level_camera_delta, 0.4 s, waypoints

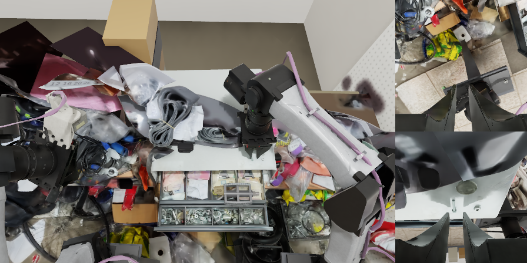R 154 626 271, 7 100 3, 100 -7 3, 15. L -268 530 181, 22 88 42, 91 -3 -42, 14. Camera 1953, 1 88 47, 100 -1 0

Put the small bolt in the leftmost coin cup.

R501518496500500501501 L500500500500500500499
